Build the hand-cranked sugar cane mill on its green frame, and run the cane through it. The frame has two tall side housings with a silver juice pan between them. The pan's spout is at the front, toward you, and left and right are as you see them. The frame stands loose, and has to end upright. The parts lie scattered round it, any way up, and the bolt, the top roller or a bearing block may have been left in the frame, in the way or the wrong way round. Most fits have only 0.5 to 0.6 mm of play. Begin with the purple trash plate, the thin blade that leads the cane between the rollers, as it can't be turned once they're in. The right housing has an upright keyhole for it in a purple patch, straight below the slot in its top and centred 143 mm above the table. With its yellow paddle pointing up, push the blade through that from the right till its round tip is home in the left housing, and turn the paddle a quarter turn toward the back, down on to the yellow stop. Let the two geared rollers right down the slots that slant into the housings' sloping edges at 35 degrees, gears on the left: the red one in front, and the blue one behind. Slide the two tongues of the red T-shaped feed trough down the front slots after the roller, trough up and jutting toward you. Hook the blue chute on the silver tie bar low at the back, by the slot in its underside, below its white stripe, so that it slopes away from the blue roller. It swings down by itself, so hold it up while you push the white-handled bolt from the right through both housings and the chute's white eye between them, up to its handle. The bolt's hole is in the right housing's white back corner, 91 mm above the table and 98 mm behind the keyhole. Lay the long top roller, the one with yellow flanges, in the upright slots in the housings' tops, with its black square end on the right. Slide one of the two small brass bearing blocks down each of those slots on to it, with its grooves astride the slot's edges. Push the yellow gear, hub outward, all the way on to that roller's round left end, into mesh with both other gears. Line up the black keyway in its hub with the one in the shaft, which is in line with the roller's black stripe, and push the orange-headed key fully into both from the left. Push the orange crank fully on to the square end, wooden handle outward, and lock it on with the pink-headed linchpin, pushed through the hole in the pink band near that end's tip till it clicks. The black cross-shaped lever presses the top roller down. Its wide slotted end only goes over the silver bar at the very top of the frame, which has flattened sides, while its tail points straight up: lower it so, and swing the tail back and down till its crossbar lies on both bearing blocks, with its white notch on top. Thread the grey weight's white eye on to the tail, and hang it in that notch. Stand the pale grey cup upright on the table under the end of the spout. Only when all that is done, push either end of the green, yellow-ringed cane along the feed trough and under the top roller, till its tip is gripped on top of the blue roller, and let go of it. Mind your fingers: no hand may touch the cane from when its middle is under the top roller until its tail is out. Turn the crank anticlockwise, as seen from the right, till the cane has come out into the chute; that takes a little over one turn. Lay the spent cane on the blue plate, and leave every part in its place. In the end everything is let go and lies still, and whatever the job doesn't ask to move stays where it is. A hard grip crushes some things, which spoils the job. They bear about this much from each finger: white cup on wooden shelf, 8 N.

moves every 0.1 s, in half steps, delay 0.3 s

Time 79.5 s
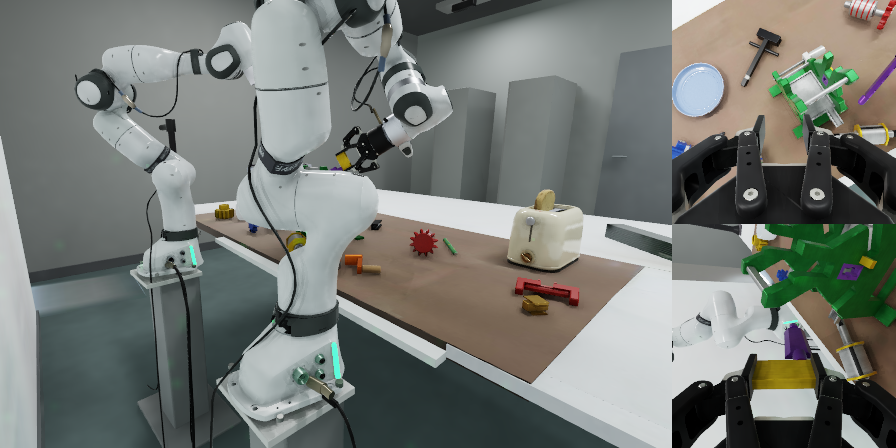C513 R505516519422546542544589484051e494445398 L462487561546586520521511403039e314459549

R537556480512518531490 L545556515485462513500
R539558478513522530490 L551564511485462513500
R540558480514524531490 L556572508485460513500
R532548480514522527490 L552568505486464512500
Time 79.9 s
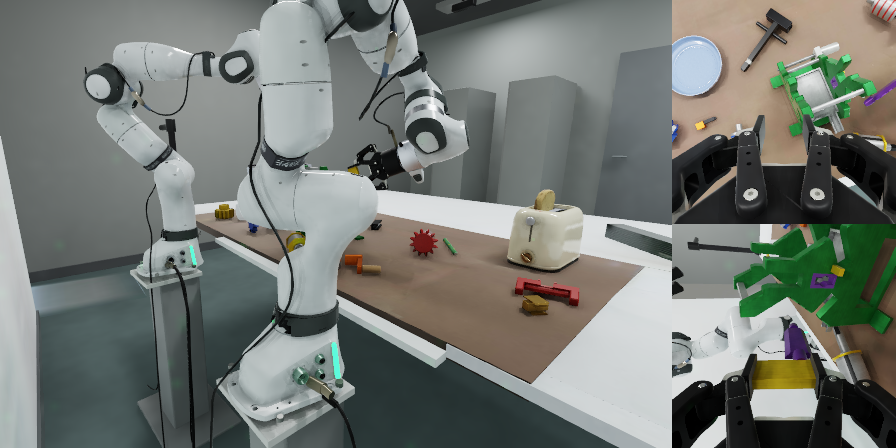C513 R513526517420532551528595486051e498445405 L466495565538590520536505407039e322455547

R532548480514522527490 L556574500488464511500
R532548483514524524490 L561578497488464511500
R532546483516526523490 L563580493488466508500
R521540488514522520490 L560580495490472507500
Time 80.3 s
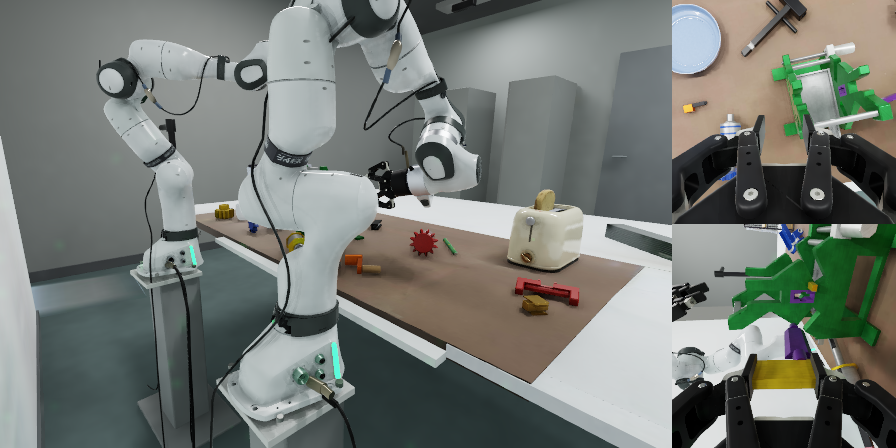C513 R520534516424520561517598489051e502446412 L471503567530593519549502413039e331451547

R510530493512518518490 L552574498493480505500
R499518498510514515490 L543566499496484501500
R493508500509510513490 L534554501497486499500
R491500497507506510490 L526536499501490497500
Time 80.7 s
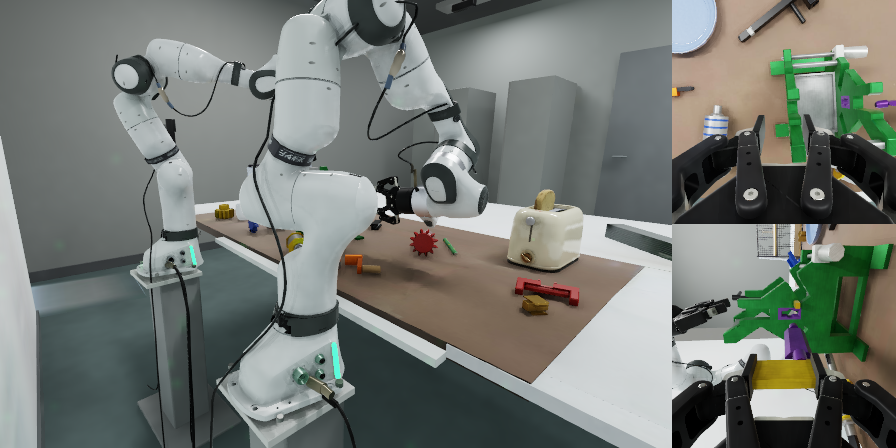C513 R527543515432508572506600494051e506449420 L478515568521596517561501421039e343448548

R483494500504504509490 L518524498502492499500
R476490504503502508490 L512514497503492498500
R471488508505500507490 L512510497503492498500
R468488510503500508490 L511510498503494498500
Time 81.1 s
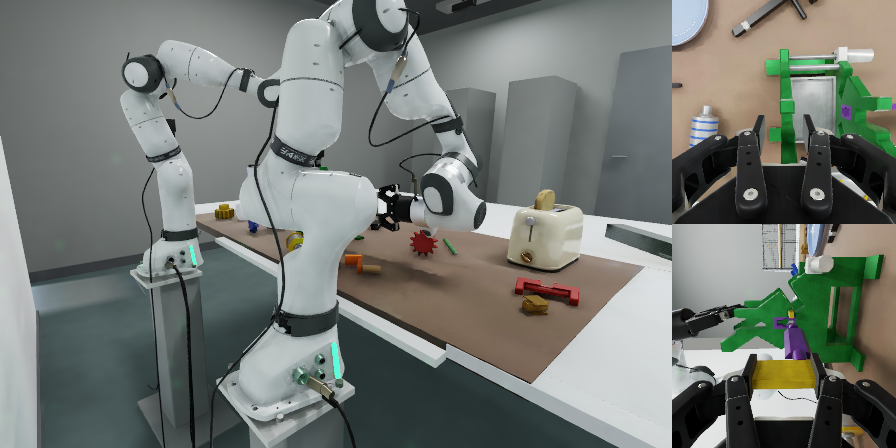C513 R528547516435504576503600497051e508451425 L481522568519597515564500423039e349447550

R465490509502500506490 L511510498503494498500
R467492508 L510508500503496498500
R470494509 L508508502
R473496504 L505506507
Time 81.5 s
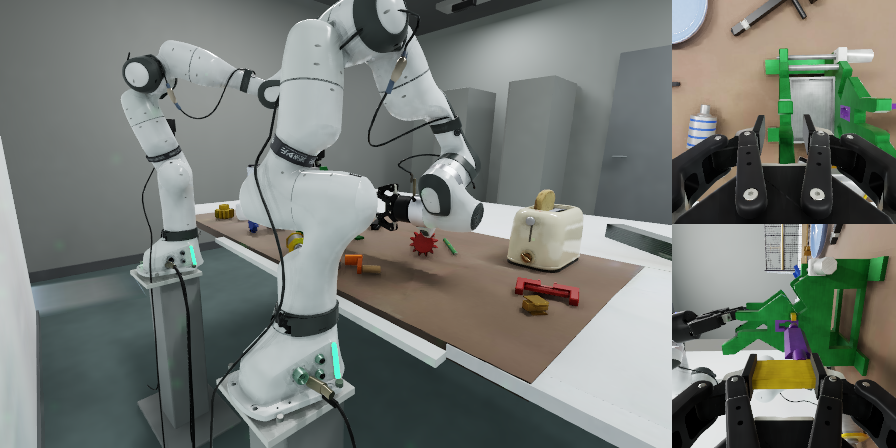C513 R527546518436503576502600498051e508451425 L482522568519597515565499424039e350447550

R477494501 L502504506
R481494496 L499500506
R482494495
R482494495
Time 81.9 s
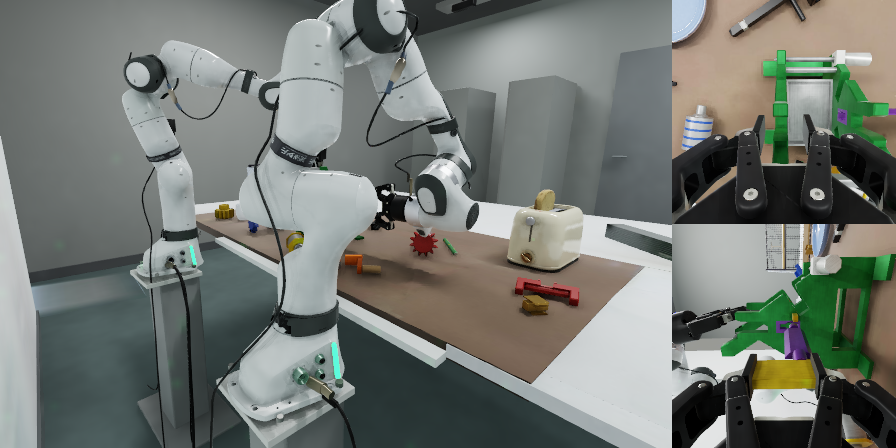C513 R525546520435502576501600498051e508451426 L483523567519597516566499425039e351447550

R482494495
R482494495
R487492495
R492490496
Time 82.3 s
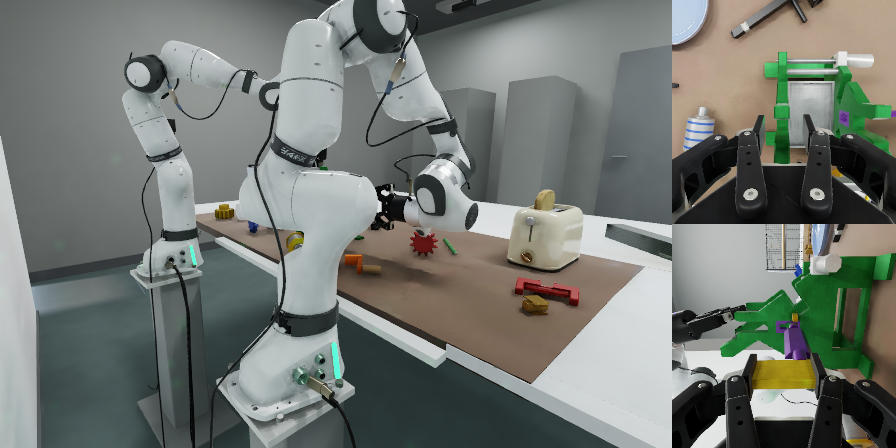C513 R524546520435502576501600498051e508451426 L483524568519597517566500425039e351447551

R496488498
R499490498
R502494499
hold
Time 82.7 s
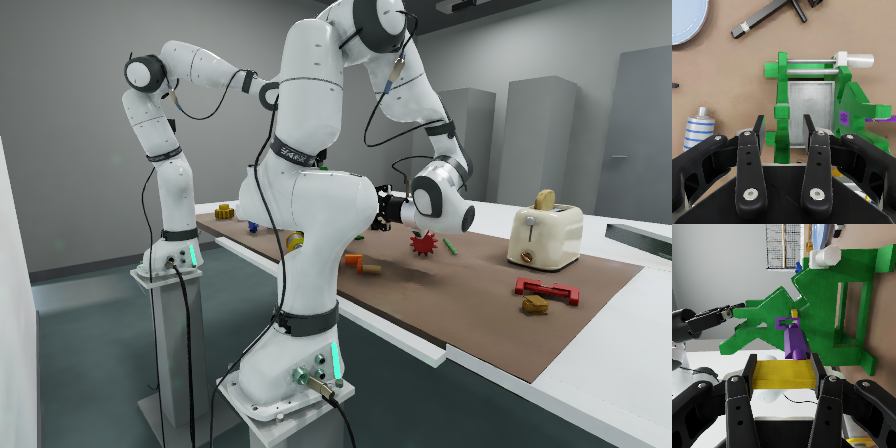C513 R523547520435501576499600497051e507451426 L483524568519597517566500425039e351447551

hold
R503504501
R503504501
hold
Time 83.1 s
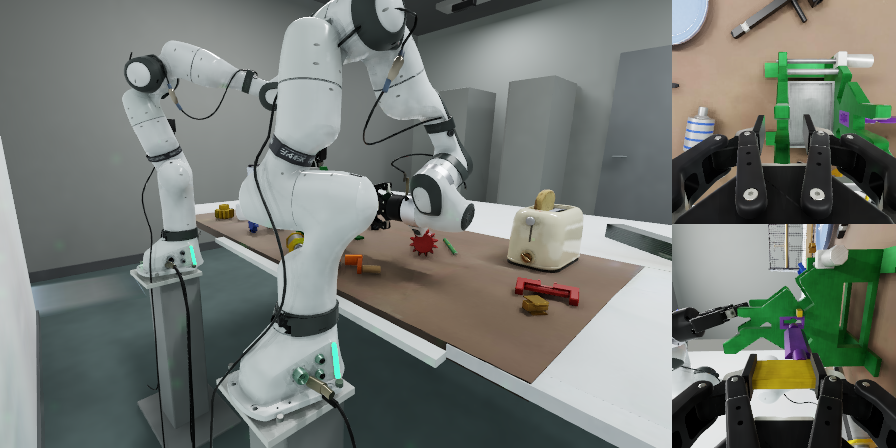C513 R522545520436501577500600499051e507450424 L483524568519597517566500425039e351447551

hold
hold
hold
hold
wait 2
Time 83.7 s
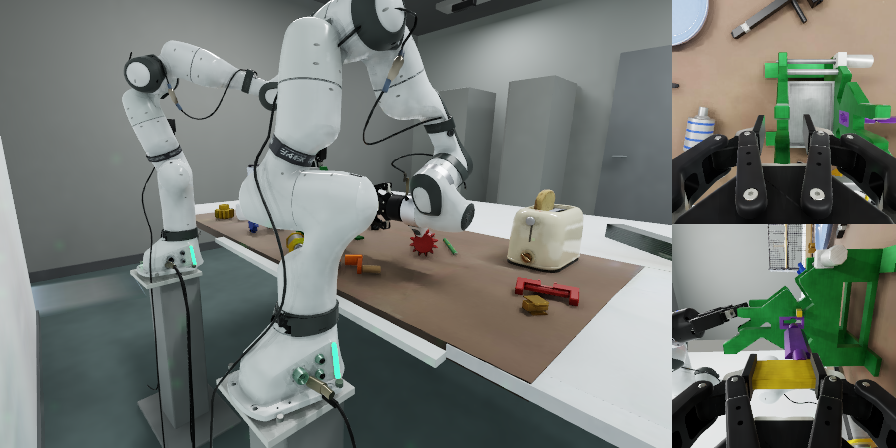C513 R522545520436501577499600498051e507450424 L483523568520597517566500425039e351447551

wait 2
L501520502
L503534505
L505534504
L511536505
L513534505
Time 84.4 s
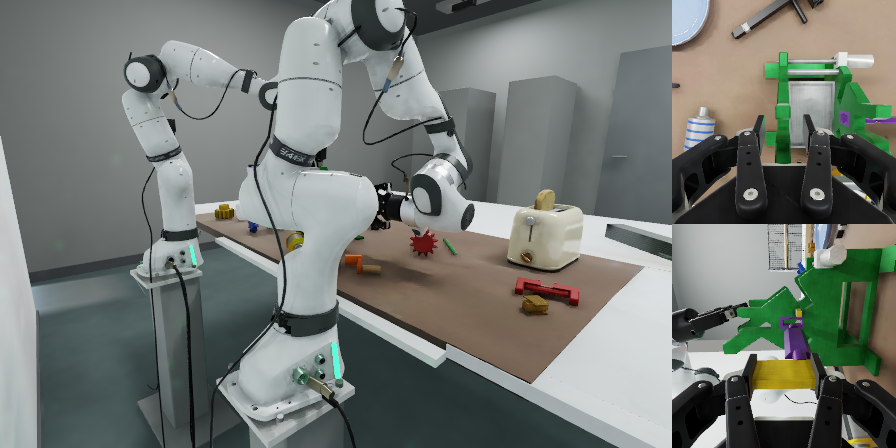C513 R522545519436501577499600498051e507450424 L483524568519597517566500425039e351447550

L516534506
L518530505
L518530505
L521528505
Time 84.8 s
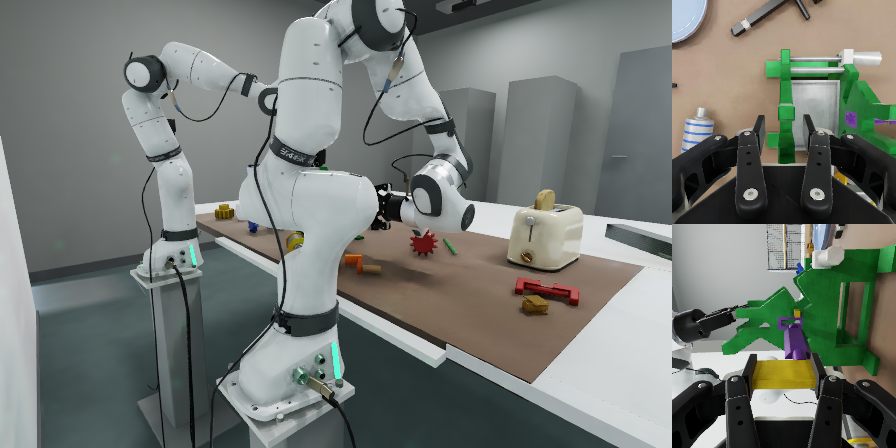C513 R522546519436501577499600498051e507450424 L482528569519597517566500425039e351447550

L521530505
L522530504
L521528505
L521522505
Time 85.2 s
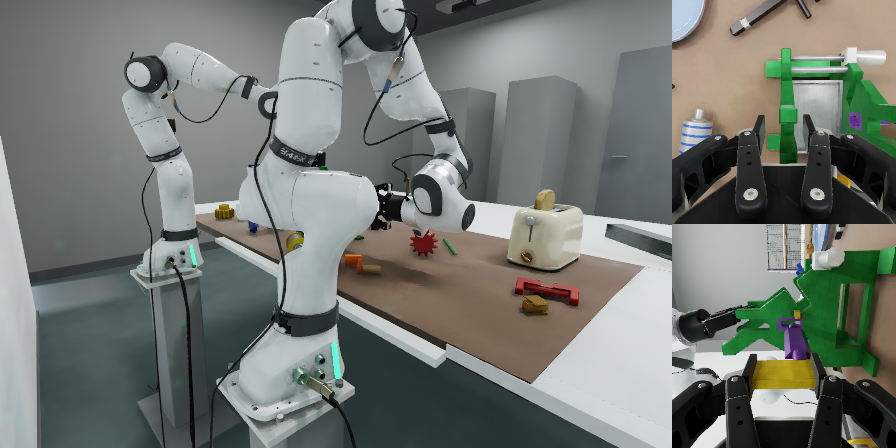C513 R523546520436502577500600498051e507450424 L482531569520596518565500424039e351447551

L519518504
L519514504
L517512503
L517512503
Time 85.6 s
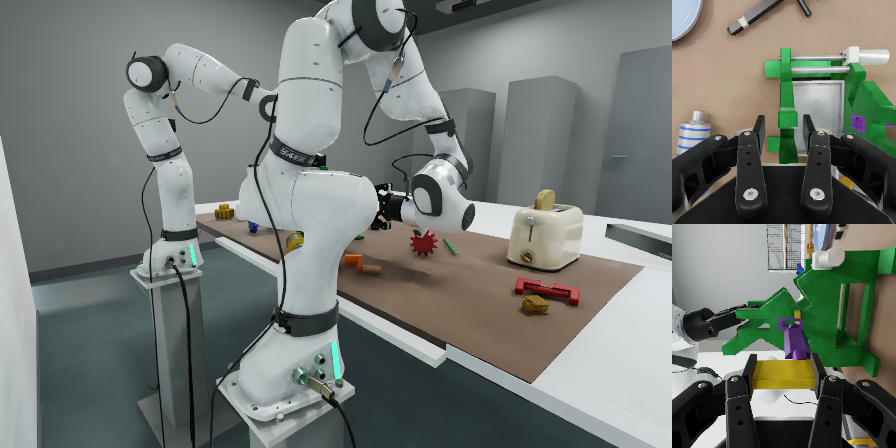C513 R523545520436501577499600498051e507450424 L483533569520596517565500424039e352446551

L517512503
L517510503
L514508503
L512502499
L508496497
L505494497
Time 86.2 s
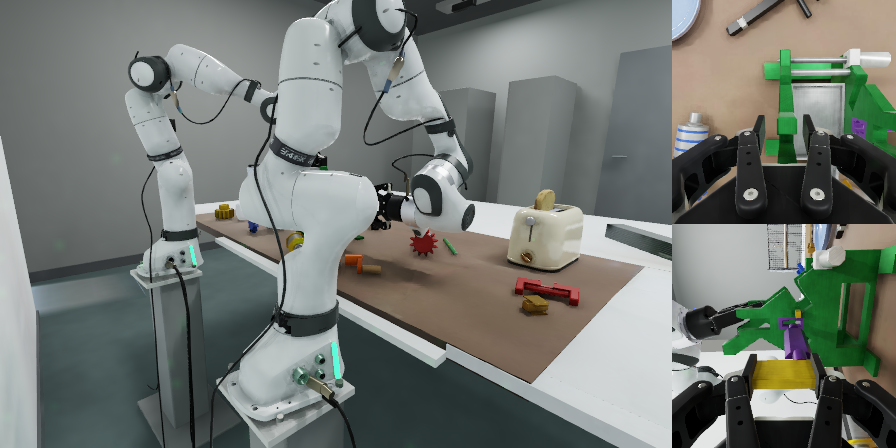C513 R523545520436501577499600498051e507450424 L484535570520597517566500425039e354446552

L501494497
L497496499
L496498501
L494500502
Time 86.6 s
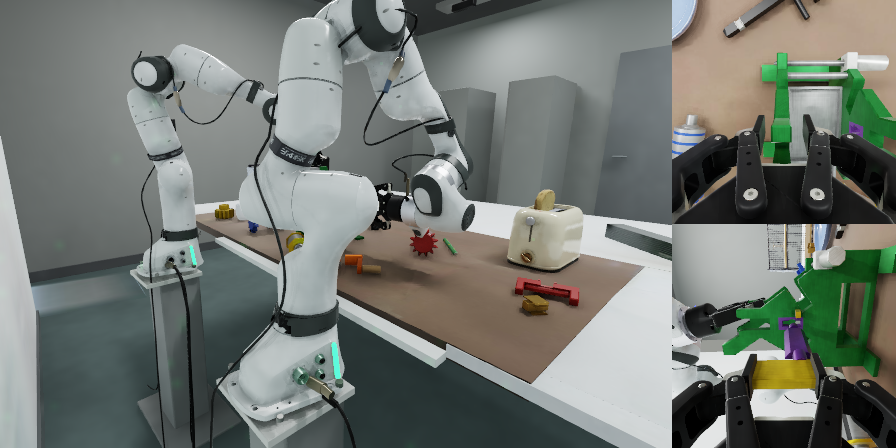C513 R523545520436501577499600498051e507450424 L486535570520597517566500425039e356446552

L493500500
L493500500
L493500500
L496500501
L496498501
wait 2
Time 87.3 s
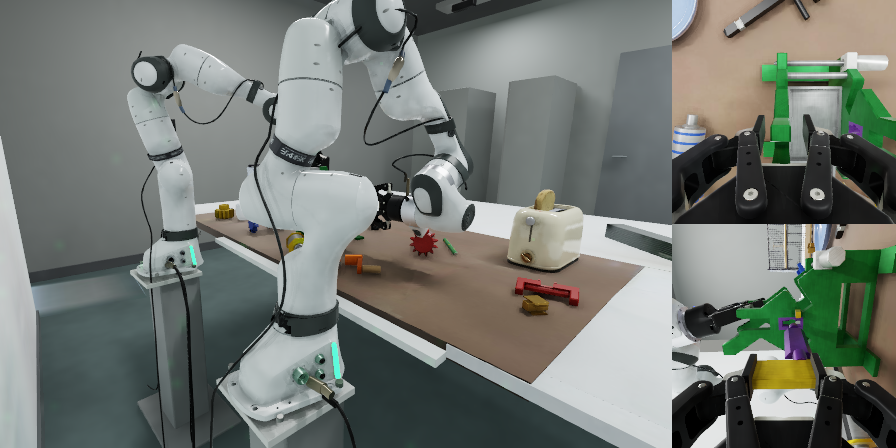C513 R523545520436501577499600498051e507450424 L485535570519597517566500425039e356446552

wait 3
L497498499502498499460
L497498499502498499460
L497498499500500500463
L497498499500500500479
L501498497499500498482
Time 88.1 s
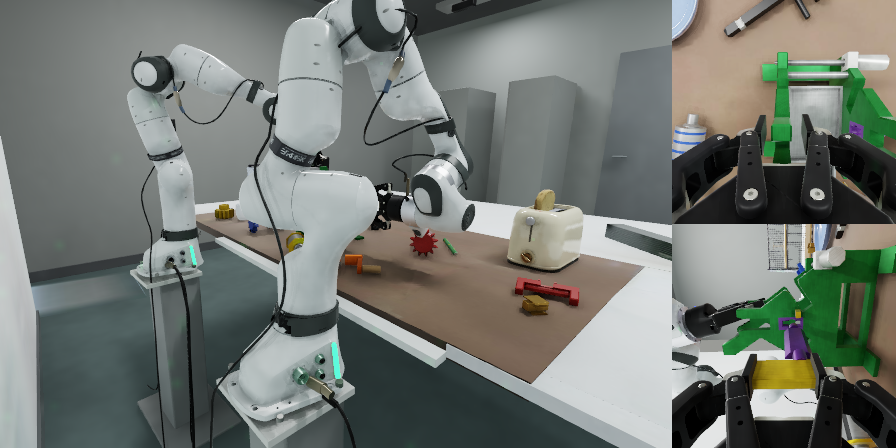C513 R523545520436501577499600498051e507450424 L485535570519597517566500425029e356446552

L501498497499500498482
L501498497499500498482
L501498497
L501498497
L501498497
L501498497
L498510494
L496518491497500502490
L497526488
L497526488
L495532486
L494538485496500505490
L493542483495500506490
L492548481495500506490
L491554480493500507490
L491554480493500507490
L491554480493500507490
L491554480493500507490
L491554480493500507490
L491554480493500507490
L491554480493500507490
L491554480493500507490
L491554480493500507490
R496500505 L491554480493500507490
R494500509 L491554480493500507490
R492500513 L491554480493500507490
R490500517 L491554480493500507490
R491500516 L491554480493500507490
R496500515 L491554480493500507490
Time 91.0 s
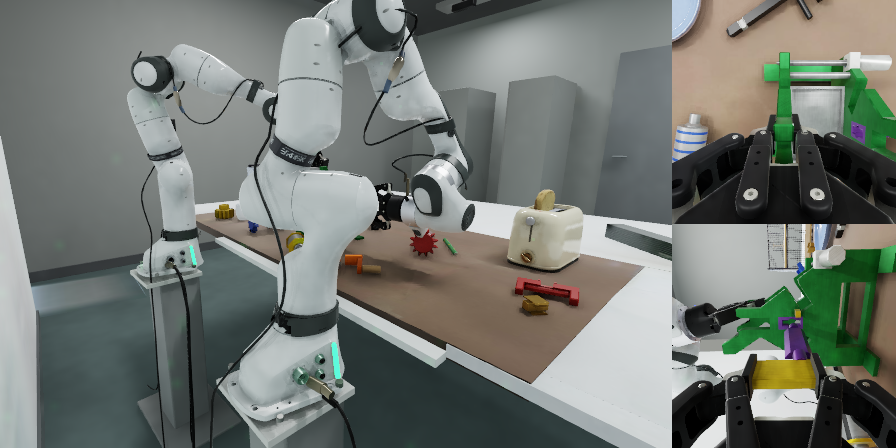C513 R522545520436501576499600498051e507450424 L485535570519597518566501425017e355446552

R499500513 L491554480493500507490
R502500513 L491554480493500507490
R502500513 L491554480493500507490
R502500513 L491554480493500507490
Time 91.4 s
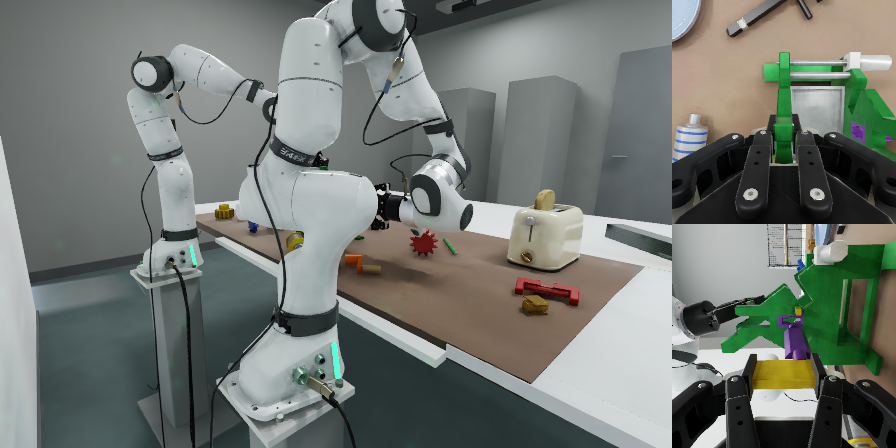C513 R521545520435501576499600498051e507450425 L485535570519597518566501425017e355446552

R501500512 L491554480493500507490
R501500512 L491554480493500507490
R501502509 L491554480493500507490
R502502506 L491554480493500507490
L491554480493500507490
L491554480493500507490
L491554480493500507490
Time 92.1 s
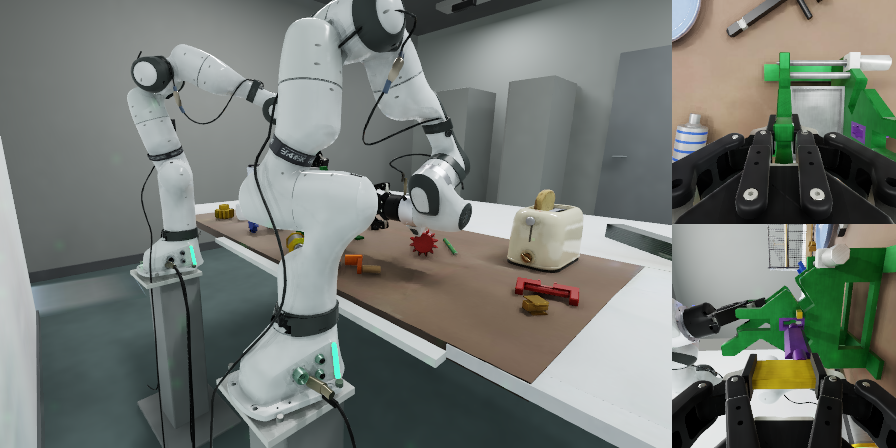C513 R521545521435501576500600498051e507450425 L485535570519597518566501425017e355446552

L491554480493500507490
L491554480493500507490
R497500502 L491554480493500507490
R495500506 L491554480493500507490
R491500508 L491554480493500507490
R488500511 L491554480493500507490
R486500512 L491554480493500507490
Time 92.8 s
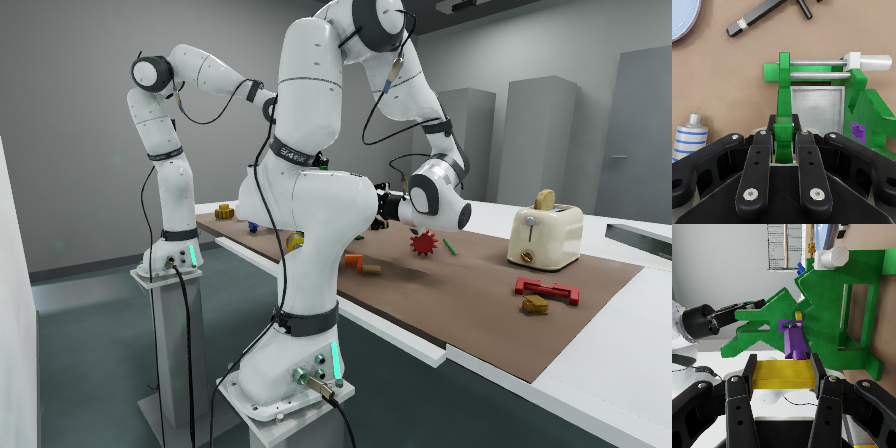C513 R521545522436501577500600498051e506450425 L485535570519597518566501425017e355446552

R486500512 L491554480493500507490
R488500511 L491554480493500507490
R488502511 L491554480493500507490
R491502508 L491554480493500507490
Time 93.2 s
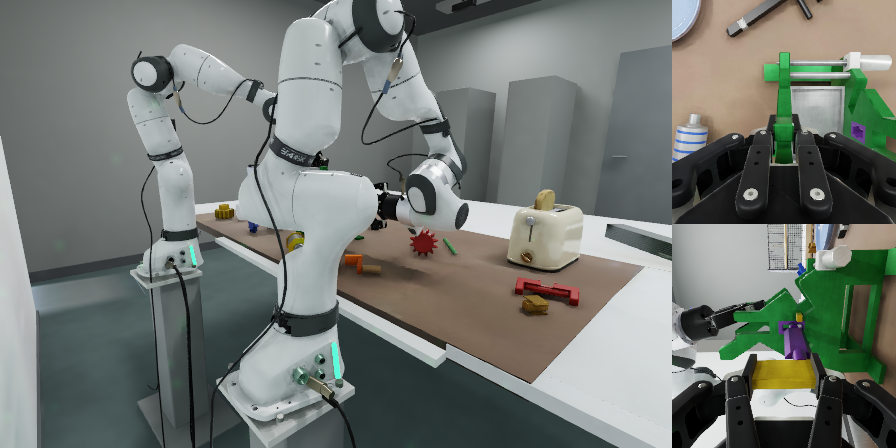C513 R520545523436501577500600498051e506450425 L485535570519597518566501425017e355446552

R493502505 L491554480493500507490
L491554480493500507490
L491554480493500507490
L491554480493500507490
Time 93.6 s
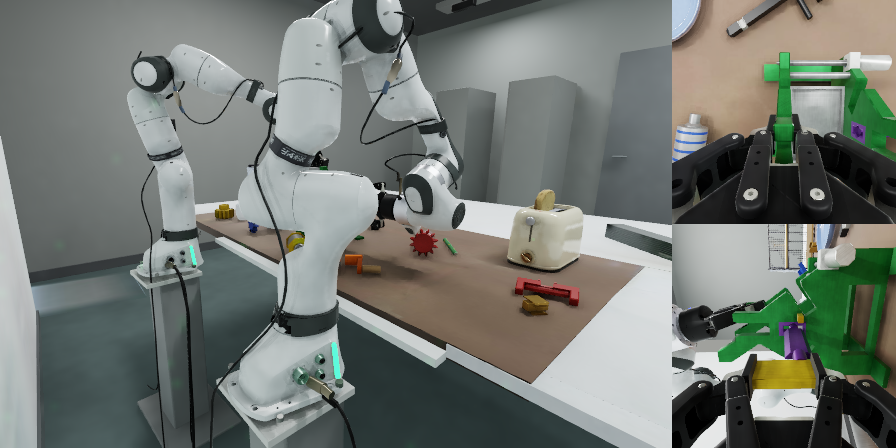C513 R519545525436501577499600498051e506450426 L485535570519597518566501425017e355446552

L491554480493500507490
L491554480493500507490
L491554480493500507490
R493502505 L491554480493500507490
R488502511 L491554480493500507490
R484502516 L491554480493500507490
R481502518 L491554480493500507490
R481502518 L491554480493500507490
R482500517 L491554480493500507490
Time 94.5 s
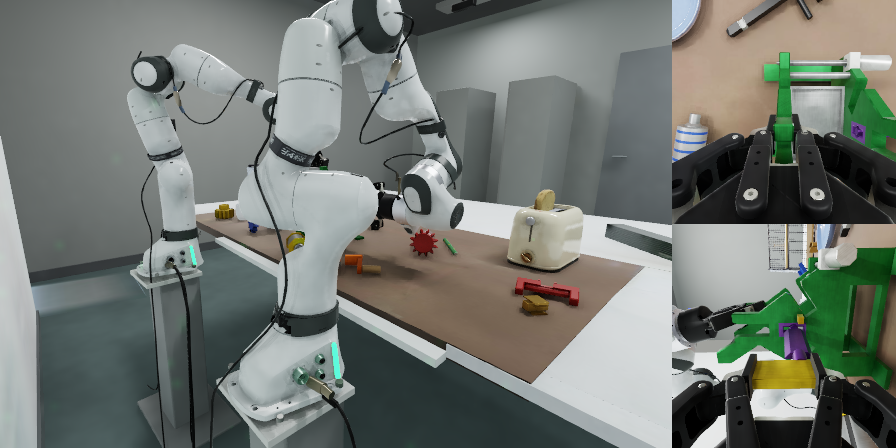C513 R518545526436501577499600498051e505450426 L485535570519597518566501425017e355446552

R482500517 L491554480493500507490
R484500519 L491554480493500507490
R484500519 L491554480493500507490
R484500519 L491554480493500507490
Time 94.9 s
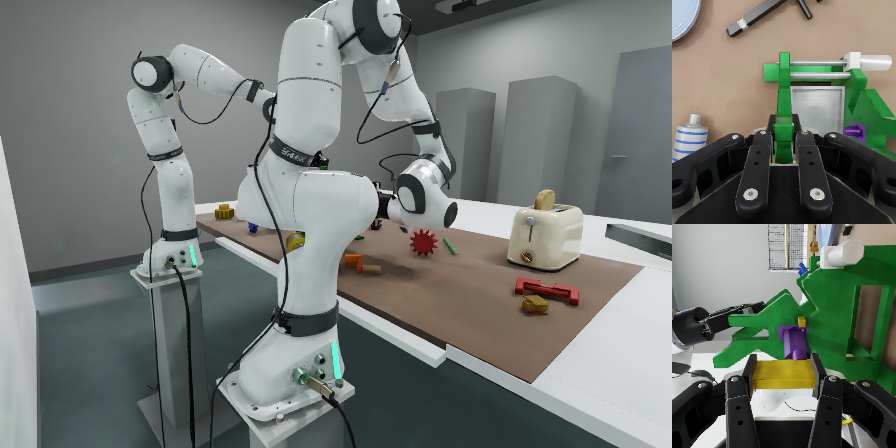C513 R515545529436501577499600498051e505450427 L485535570519597518566501425017e355446552

R484500519 L491554480493500507490
R482500520 L491554480493500507490
R483500521 L491554480493500507490
R483500521 L491554480493500507490
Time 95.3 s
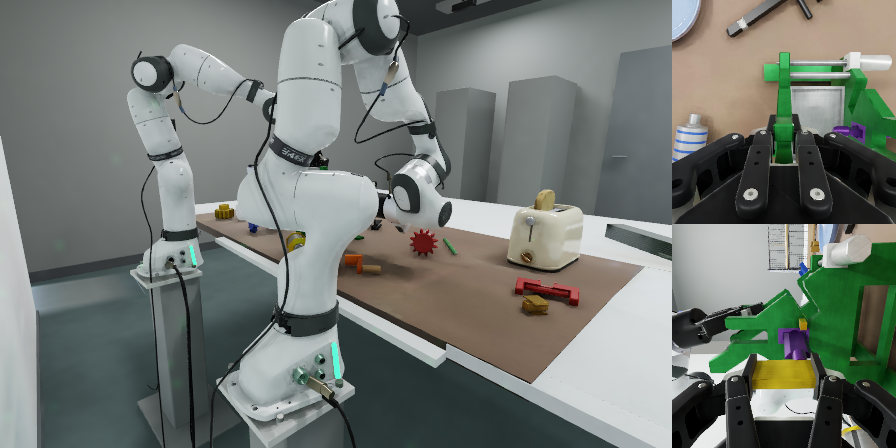C513 R512545532436501577499600498051e504450427 L485535570519597518566501425017e355446552

R483500521 L491554480493500507490
R483500521 L491554480493500507490
R483502521 L491554480493500507490
R483502521 L491554480493500507490
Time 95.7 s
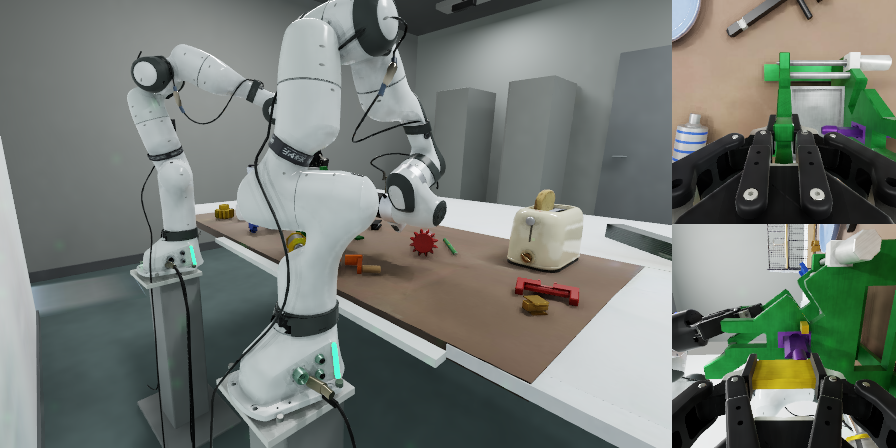C513 R510545534436501577499600498051e503450428 L485535570519597518566501425017e355446552

R483502521 L491554480493500507490
R483502521 L491554480493500507490
R483502521 L491554480493500507490
R483502524 L491554480493500507490
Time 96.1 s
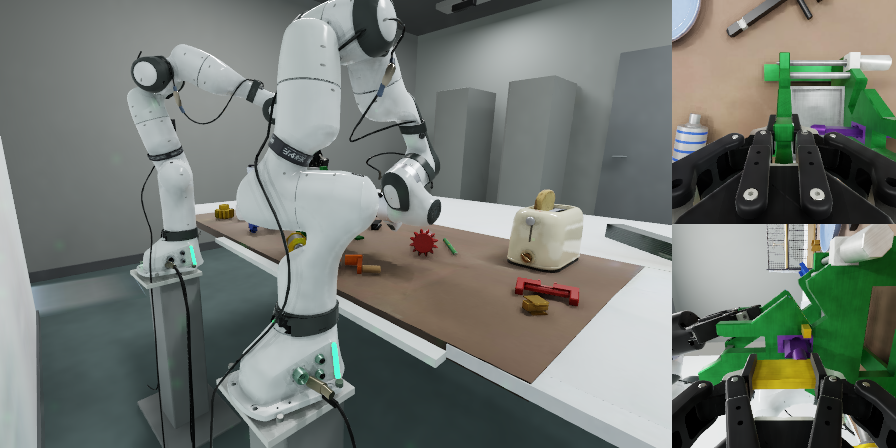C513 R507545537436501577500600498051e502450428 L485535570519597518566501425017e355446552

R481502525 L491554480493500507490
R477502530 L491554480493500507490
R472502534 L491554480493500507490
R472502534 L491554480493500507490
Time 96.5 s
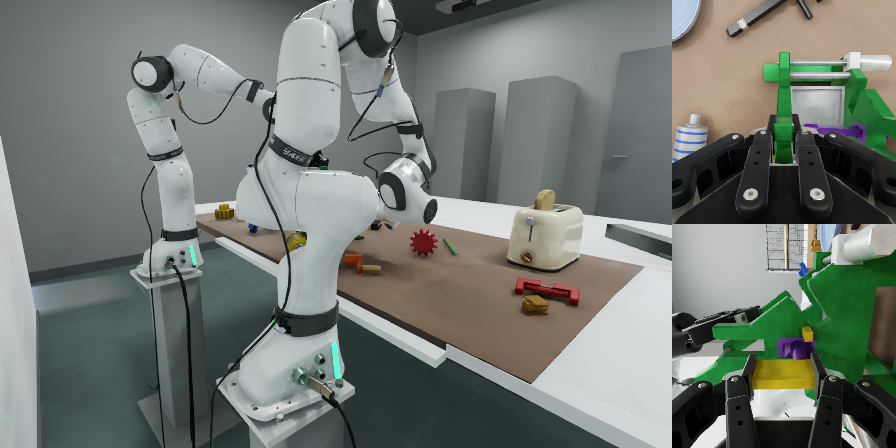C513 R506545539437501577500600498051e502450429 L485535570519597518566501425017e355446552

R474502530 L491554480493500507490
R475500527 L491554480493500507490
R471500525500494500490 L491554480493500507490
R469498522500492500490 L491554480493500507490
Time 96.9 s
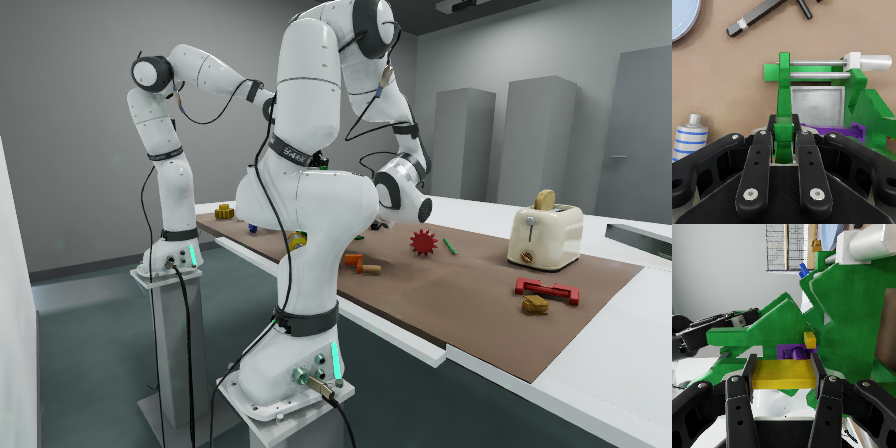C513 R503545542437501578500600498051e501451430 L485535570519597518566501425017e355446552

R469498519500492500490 L491554480493500507490
R468498517501492502490 L491554480493500507490
R465496517501492502490 L491554480493500507490
R466496514501492502490 L491554480493500507490
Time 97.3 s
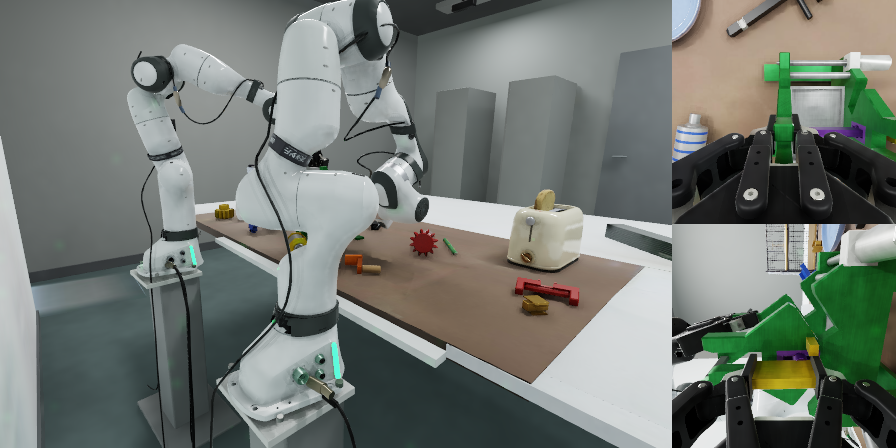C513 R502545545437501578500600498051e501451431 L485535570519597518566501425017e355446552

R469496512501492502490 L491554480493500507490
R469496512503492501490 L491554480493500507490
R469496512503492501490 L491554480493500507490
R469496512503492501490 L491554480493500507490
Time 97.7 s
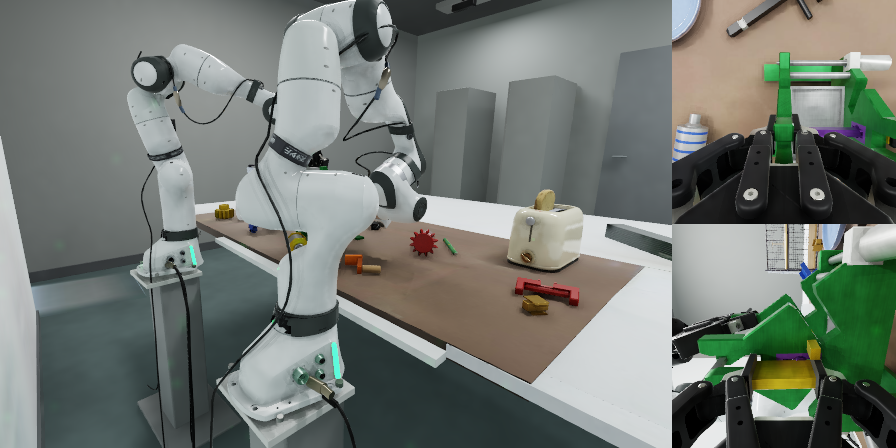C513 R501545546437501577500600498051e500451431 L485535570519597518566501425017e355446552

R469496512503492501490 L491554480493500507490
R469496512503492501490 L491554480493500507490
R469496512503492501490 L491554480493500507490
R469496512503492501490 L491554480493500507490
R480498509494494509490 L491554480493500507490
R491500508485498517490 L491554480493500507490
R494502509476498529490 L491554480493500507490
R497502509471498535490 L491554480493500507490
R498502508467498537490 L491554480493500507490
R500502507466496538490 L491554480493500507490
R500504507467496540490 L491554480493500507490
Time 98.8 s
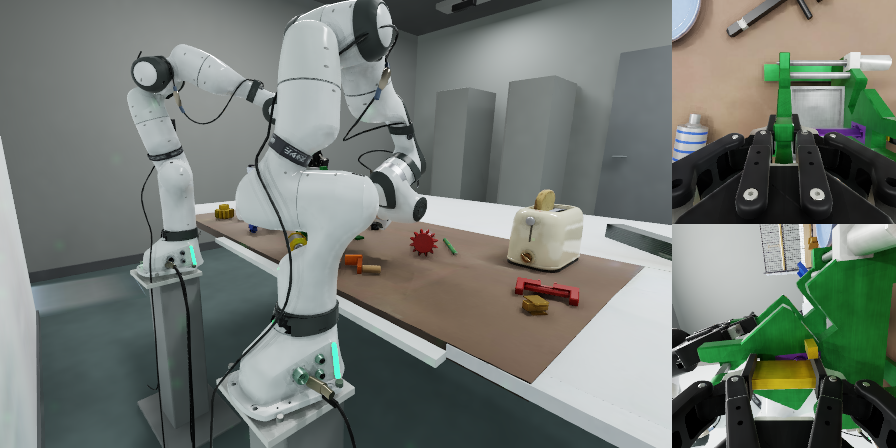C513 R501545546437502578491599490051e500451432 L485535570519597518566501425017e355446552

R502504506467496540490 L491554480493500507490
R502504506467494540490 L491554480493500507490
R502504506467494540490 L491554480493500507490
R501504504467494540490 L491554480493500507490
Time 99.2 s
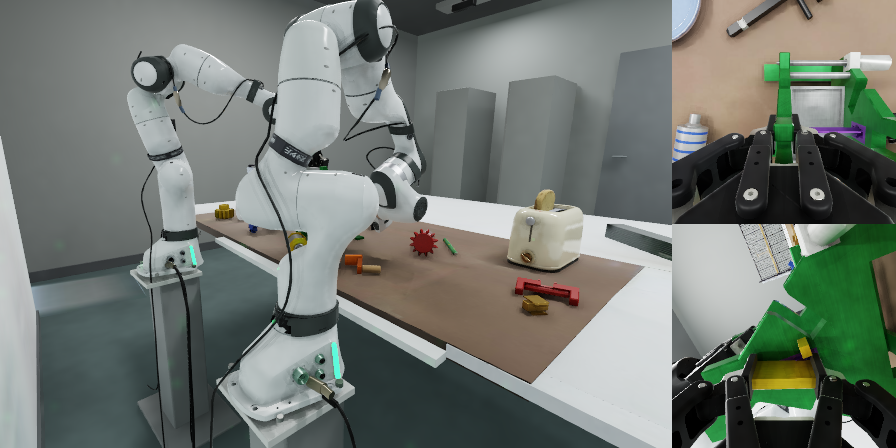C513 R502546547438503578471592473051e501451432 L485535570519597518566501425017e355446552

R501504504467494540490 L491554480493500507490
R501504504465494541490 L491554480493500507490
R501504504466492543490 L491554480493500507490
R501506504468492541490 L491554480493500507490
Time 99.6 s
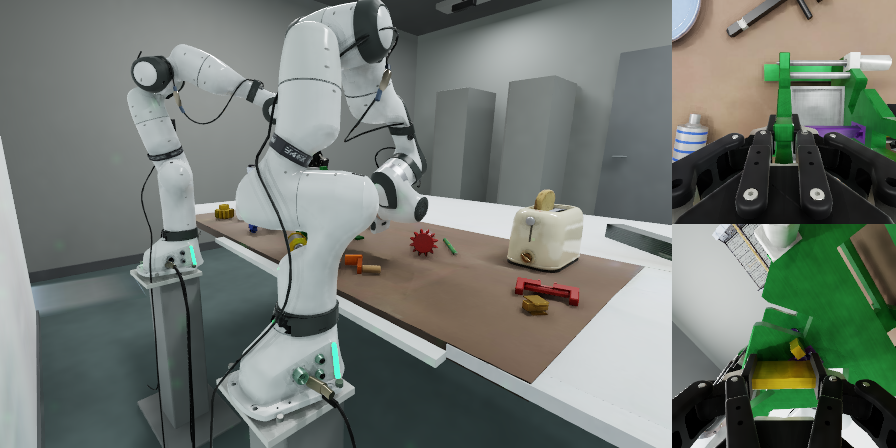C513 R502547547438504578453578459051e501452433 L485535570519597518566501425017e355446552

R501506504468492541490 L491554480493500507490
R498506504468494541490 L491554480493500507490
R498506504468494541490 L491554480493500507490
R498506504468494541490 L491554480493500507490
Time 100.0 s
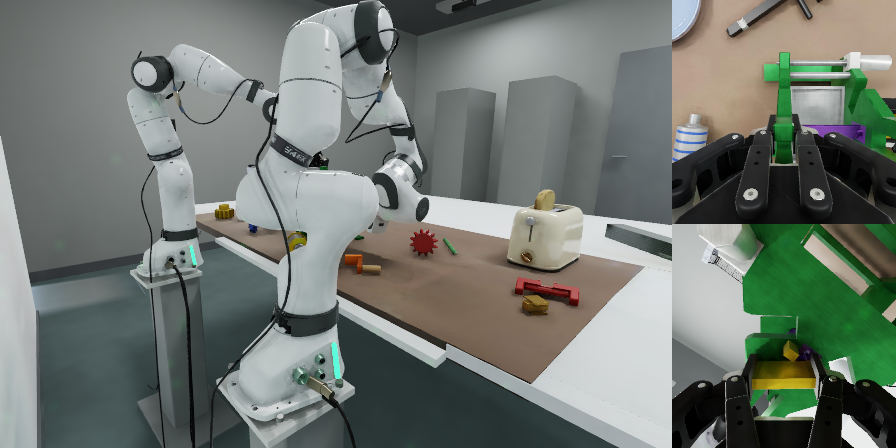C513 R503548548437505577438558446051e501452434 L485535570519597518566501425017e355446552

R498506504468494541490 L491554480493500507490
R497506502468492541490 L491554480493500507490
R497506502468492541490 L491554480493500507490
R497506502468494541490 L491554480493500507490
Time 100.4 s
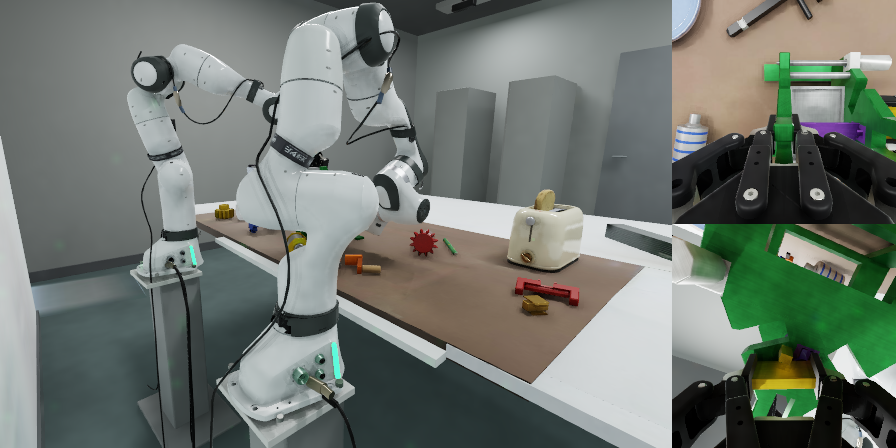C513 R503549548436505577429533438051e502453435 L485535570519597518566501425017e355446552

R497506502468494541490 L491554480493500507490
R497504502477494530490 L491554480493500507490
R497502502488494518490 L491554480493500507490
R499502503496492508490 L491554480493500507490
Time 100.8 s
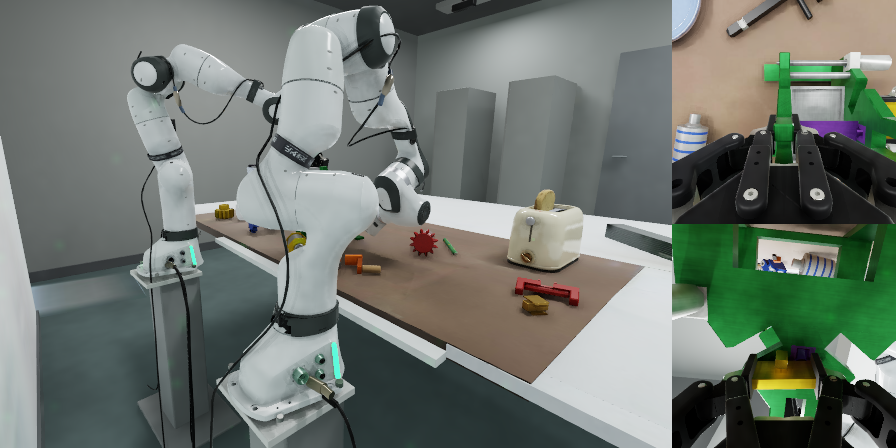C513 R503550548435504576424506435051e503454436 L485535570519597518566501425017e355446552

R500500500500500500490 L491554480493500507490
L491554480493500507490
L491554480493500507490
L491554480493500507490
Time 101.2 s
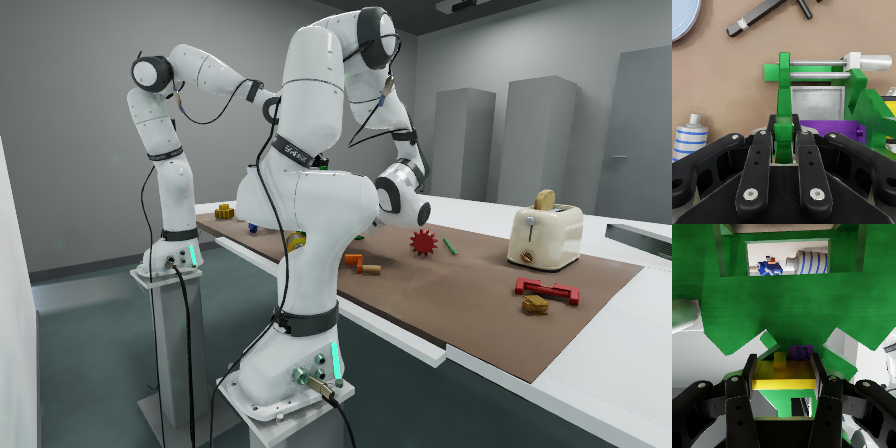C513 R503550548435504576424497435051e503454437 L485535570519597518566501425017e355446552

R506494501 L491554480493500507490
R511486502503502501490 L491554480493500507490
R511486502503502501526 L491554480493500507490
R511486502503502501526 L491554480493500507490
R511486502503502501526 L491554480493500507490
R510486500503502501521 L491554480493500507490
R509490499503500501507 L491554480493500507490
R505492497 L491554480493500507490
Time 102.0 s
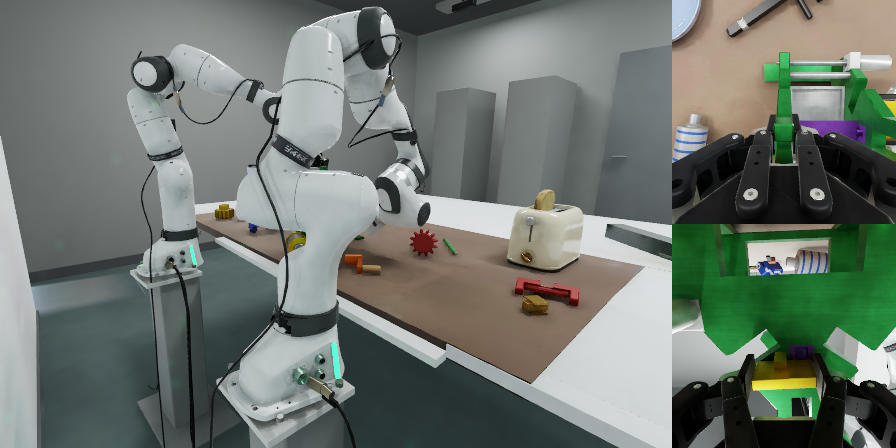C513 R503549548435504576424497435063e503454437 L485535570519597518566501425017e355446552

R501494497 L491554480493500507490
R497494495 L491554480493500507490
R495496496 L491554480493500507490
R495498496 L491554480493500507490
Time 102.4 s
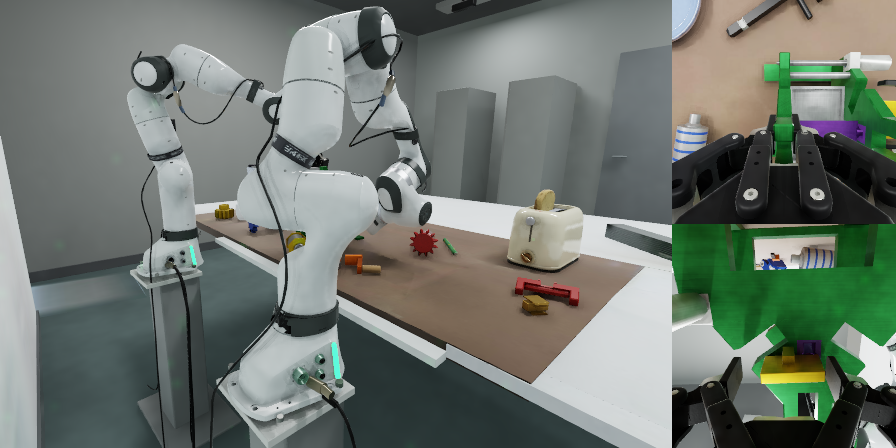C513 R505549549436503577423497436077e503454437 L485535570519597518566501425017e355446552

R497500495 L491554480493500507490
R498502497 L491554480493500507490
R514502478 L493540486495500506490
R529500461 L496526491498500504490
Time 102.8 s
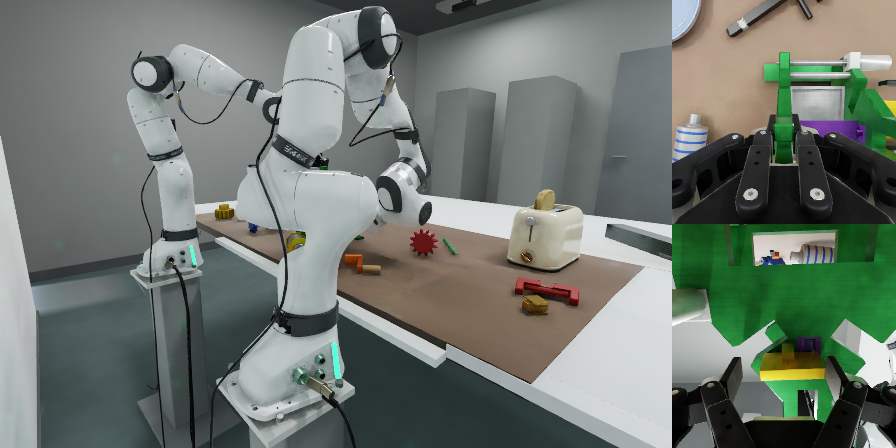C513 R505548549436502577423497436077e504454436 L485535570519597518566501425017e355446552

R545494438494502499500 L498514494498500501490
R555488421490504500500 L500502500
R543486429490504500500 L500500500500500500490
R532470430478510500500 L500500500500500500520
R525462430467514498500 L500500500500500500520
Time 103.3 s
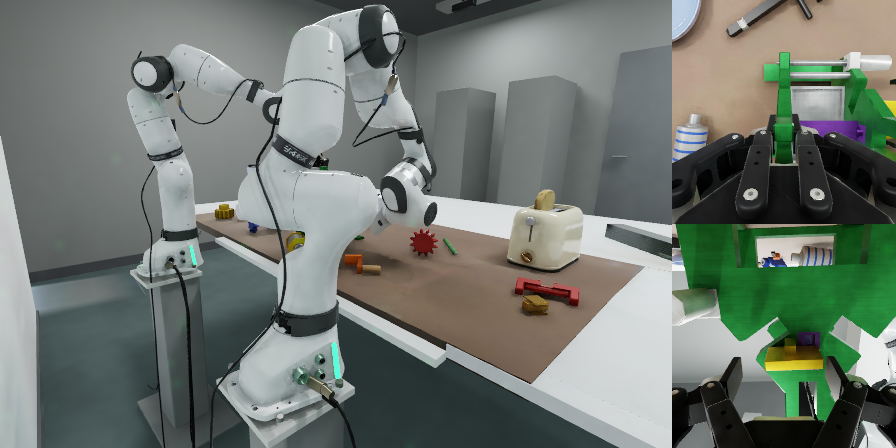C513 R509548545436503577423497436077e504453434 L485535570519597518566501425017e355446552

R526460431457518498500 L495480496500500500520
R529452429454522497500 L492458491500500500511
R536456432454524497511 L482432491
R541466436454524497511 L473414492
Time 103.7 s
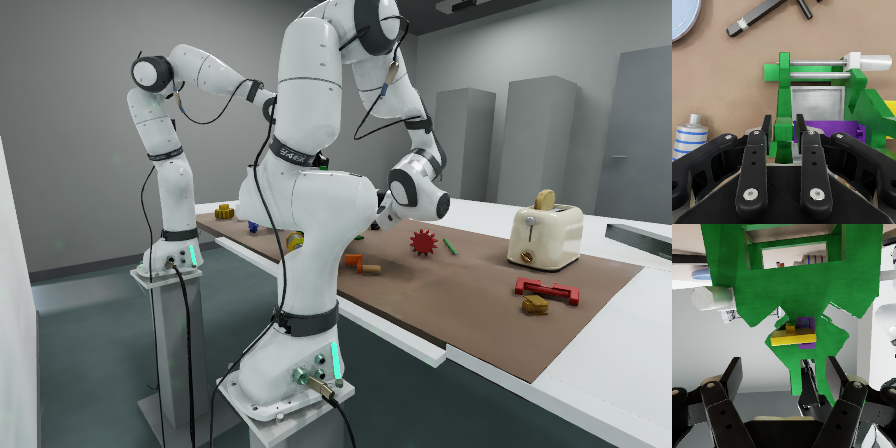C513 R516546536440512579420489441077e503449424 L485535570519597518566501425032e355446552

R528482452467516498511 L476430490
R527492462470514499500 L460454508494502502500
R531504467469514497500 L443478527489502505500
R533512470467514498500 L437494539486502505500
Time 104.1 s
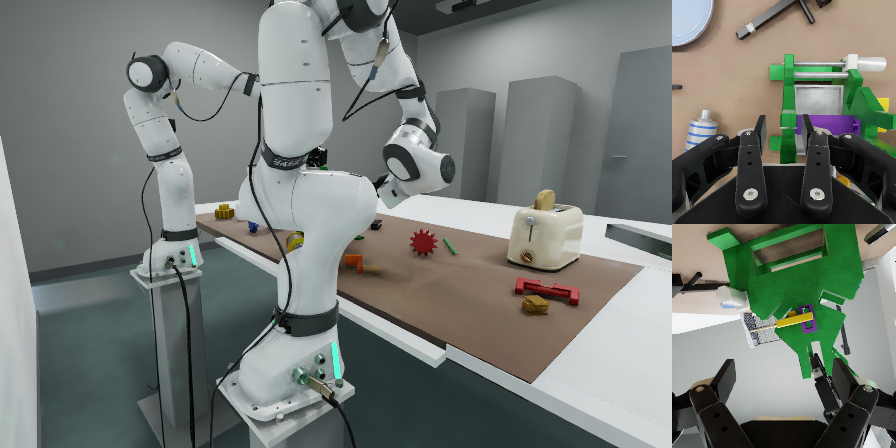C513 R522539528449531581414478454087e495445405 L483526570518596520567503426037e352447551

R537508472467514498500 L428502544483504504500
R541504474467514498500 L423506543483504504500
R545502477466516497500 L419506541483504504500
R550502480468516495500 L417504542483504504500
